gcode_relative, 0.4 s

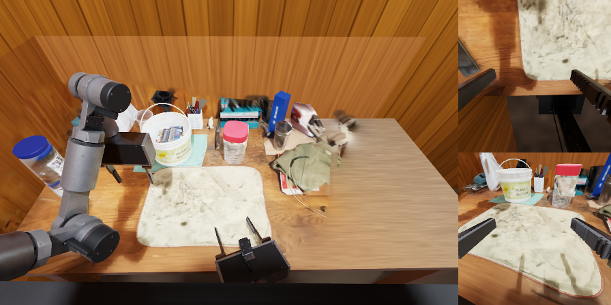R 412 -14 146, 90 32 -29, 34 -94 -1, 92. L 516 274 228, 1 0 -100, -3 -100 0, 92. Base. Head 0 48. Camera 145 1 760, 67 0 -74, 0 -100 1

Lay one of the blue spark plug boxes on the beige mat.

M100 (base) 19.5 -4.1 0.0
